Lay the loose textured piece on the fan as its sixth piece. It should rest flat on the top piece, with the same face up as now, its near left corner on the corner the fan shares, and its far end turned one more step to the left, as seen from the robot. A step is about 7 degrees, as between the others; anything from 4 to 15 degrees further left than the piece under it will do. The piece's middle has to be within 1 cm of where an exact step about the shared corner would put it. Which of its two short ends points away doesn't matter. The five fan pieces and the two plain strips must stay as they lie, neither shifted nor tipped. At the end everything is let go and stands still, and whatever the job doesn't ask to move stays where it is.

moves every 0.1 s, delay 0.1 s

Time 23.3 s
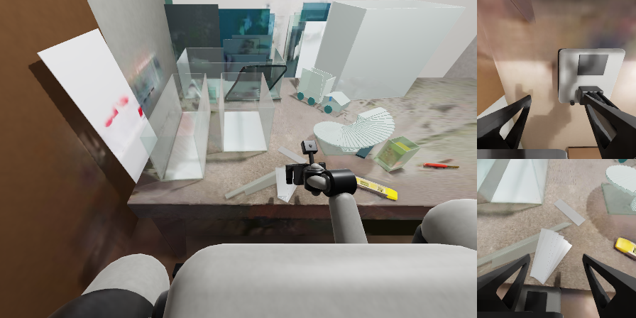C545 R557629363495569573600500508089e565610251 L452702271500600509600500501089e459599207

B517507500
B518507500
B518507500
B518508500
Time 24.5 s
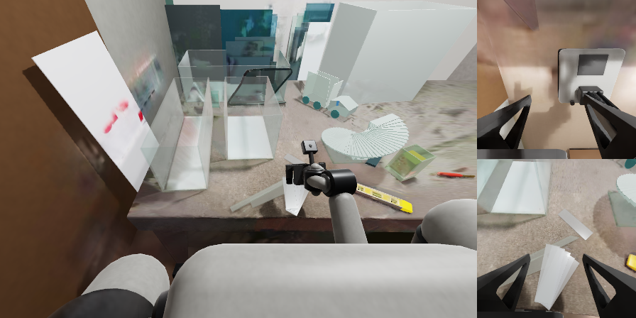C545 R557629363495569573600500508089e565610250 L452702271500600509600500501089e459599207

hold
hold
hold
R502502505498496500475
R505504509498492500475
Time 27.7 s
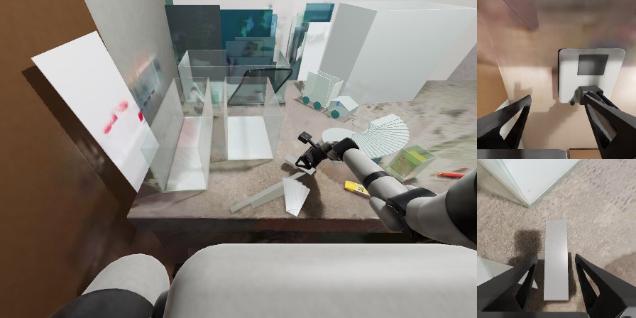C545 R571652397458581540569500572063e586578294 L452702271500600509600500501089e459599207

R498506503
R498504502
R498502502
R499501502
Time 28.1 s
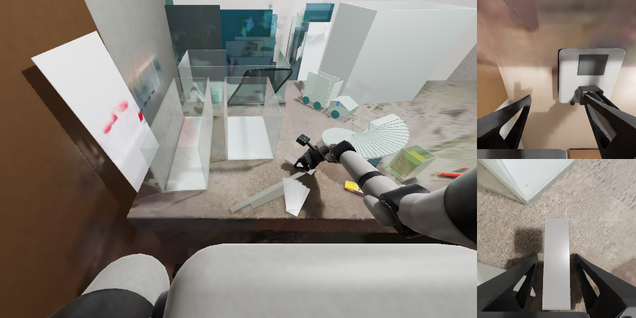C545 R570655398458581540569500572063e583578296 L452702271500600509600500501089e459599207

hold
hold
hold
hold
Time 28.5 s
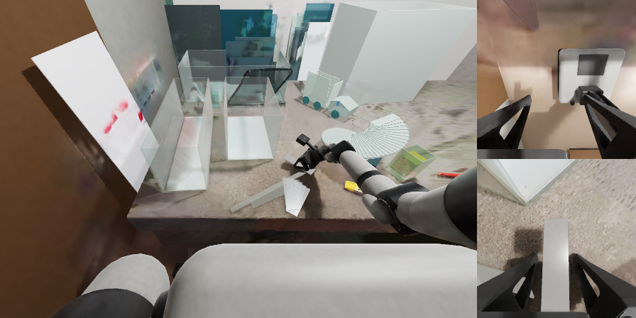C545 R570655398458581540569500572063e583578296 L452702271500600509600500501089e459599207

R499501499499500500460
R499501499499500500460
R501498499500501500460e499499501
R501499498500501500460
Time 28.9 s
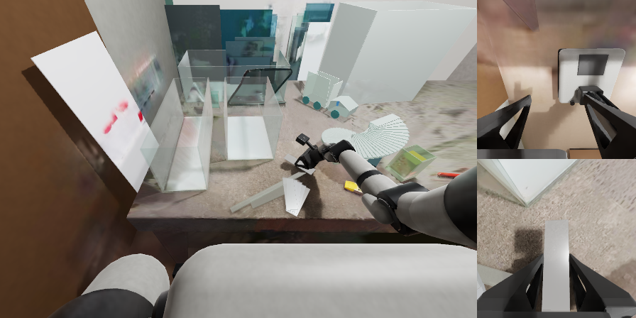C545 R570655398458581540569500572042e583578296 L452702271500600509600500501089e459599207

R501499497500500500460
R502499499500501500460e497499502
Re497499502
Re496499503
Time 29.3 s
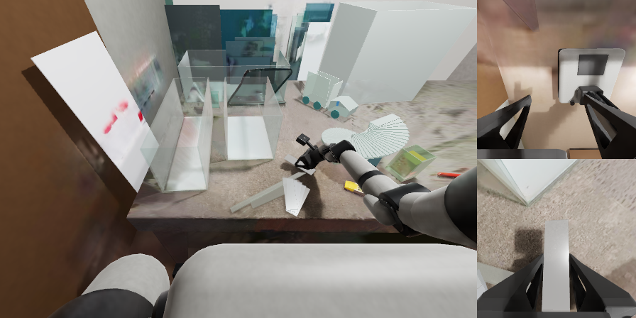C545 R570655398457581540569501573042e583578296 L452702271500600509600500501089e459599207

Re496499503
Re496499503
Re496499503
Re496499503
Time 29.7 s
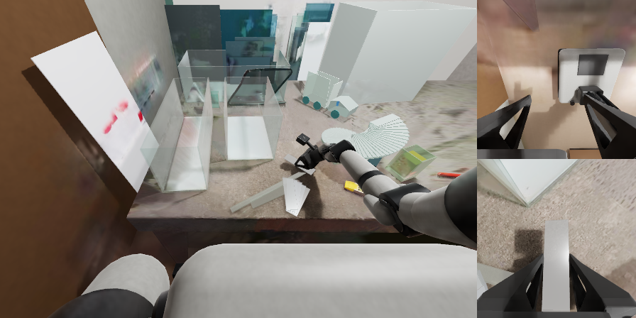C545 R570654398457581540569501572042e583578296 L452702271500600509600500501089e459599207

R500500500500500500514
R500500500500500500509
R500499500500500500508
hold
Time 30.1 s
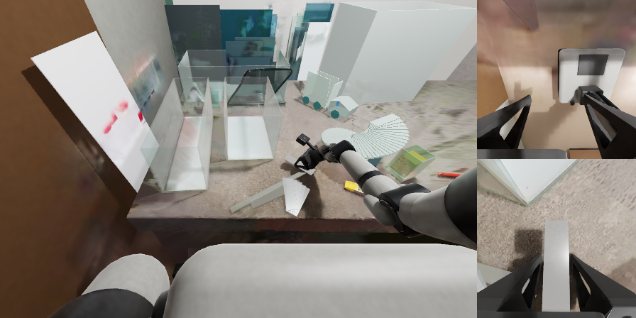C545 R570654398457581540569501572049e583578296 L452702271500600509600500501089e459599207

hold
hold
hold
hold
R500500500
R500501500
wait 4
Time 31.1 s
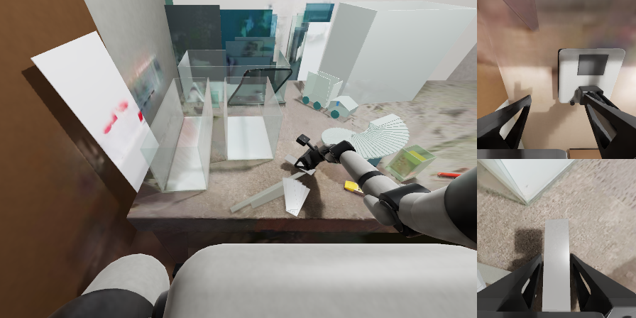C545 R570655397457581540569501572049e583578296 L452702271500600509600500501089e459599207

R500500500500500500460
R500500500500500500460
R500499500500499500460
R500500499500499499460
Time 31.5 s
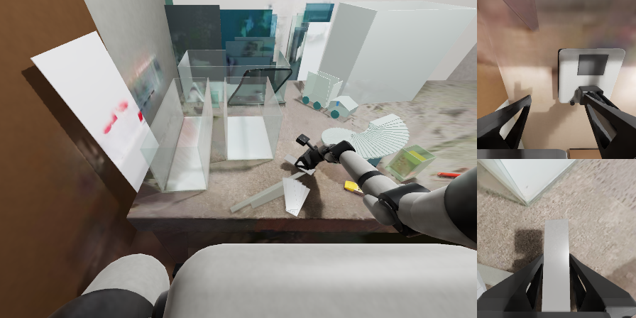C545 R570655398457581540569501572042e583578296 L452702271500600509600500501089e459599207

R501500499499500499460
hold
hold
hold
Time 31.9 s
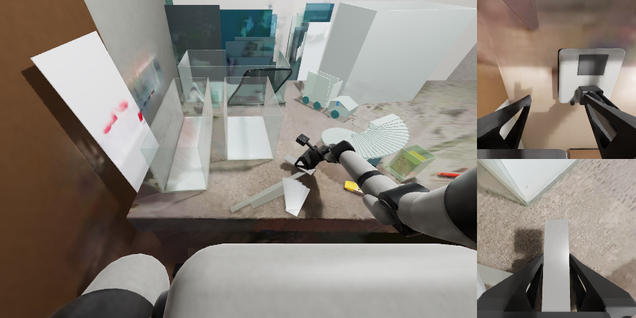C545 R570655398458581540569500572042e583578296 L452702271500600509600500501089e459599207

hold
R502496500
R503492501
R503486500
R502480500
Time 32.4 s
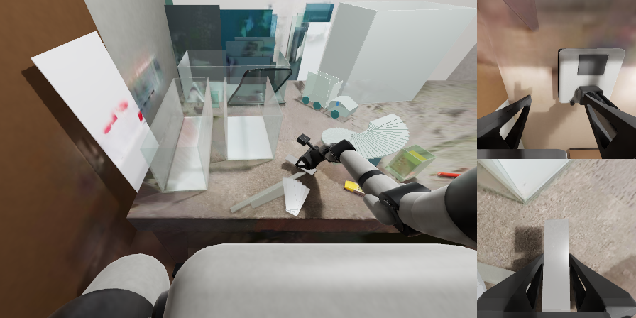C545 R571654398459582540570500572042e585578295 L452702271500600509600500501089e459599207

R499476488
R498476475501500502490
R495488463500508501490
R493499458499516499490
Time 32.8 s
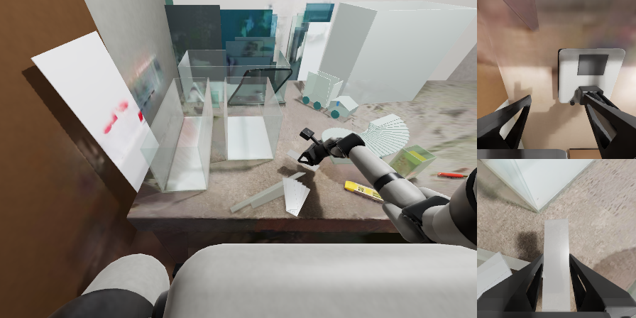C545 R571644393459581542571499570042e593580287 L452702271500600509600500501089e459599207

R482505458499518501490
R479505461500519502490
R481503464500520502490
R477501465500520502490
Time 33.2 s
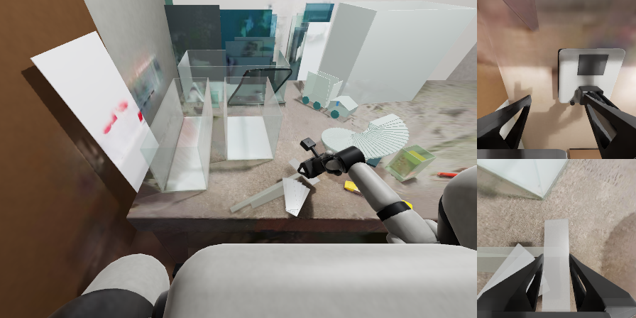C545 R567645377473582551587498548042e593592271 L452702271500600509600500501089e459599207

R476501465500520503490
R476500465501520503490
R481500470501517503490
R484499476500513502490
